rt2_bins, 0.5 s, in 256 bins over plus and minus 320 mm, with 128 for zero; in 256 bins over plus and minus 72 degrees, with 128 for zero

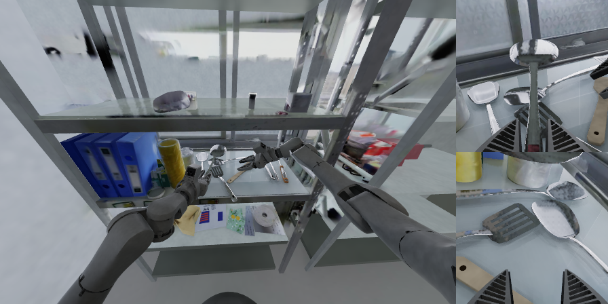R 711 -65 62, 33 75 -57, 94 -25 22, 55. L 559 124 121, 93 -19 -33, -24 -96 -13, 26. Base. Camera 51 22 541, 87 -1 -50, -1 -100 1

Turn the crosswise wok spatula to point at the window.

0 128 128 128 128 128 128 136 128 128 128 128 128 128 255 138 126 131
